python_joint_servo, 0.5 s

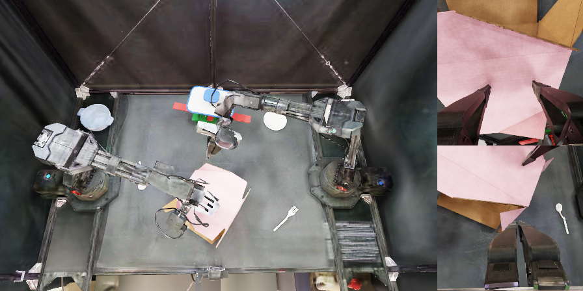R joints -23 19 -5 47 77 -127, 47 21 177, -62 35 -70, 12 93 36, 0. L joints -17 13 0 11 76 103, -90 45 152, 15 -10 -98, 57 82 0, 58. Camera -308 4 1033, 42 -2 -91, -2 -100 1
right.servo_j([-0.402, 0.325, -0.095, 0.816, 1.336, -2.210])
right.gripper.move(0.000)
left.servo_j([-0.300, 0.224, -0.005, 0.190, 1.320, 1.805])
left.gripper.move(0.058)

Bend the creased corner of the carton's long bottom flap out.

right.servo_j([-0.400, 0.339, -0.096, 0.820, 1.328, -2.205])
left.servo_j([-0.294, 0.231, 0.008, 0.191, 1.321, 1.797])
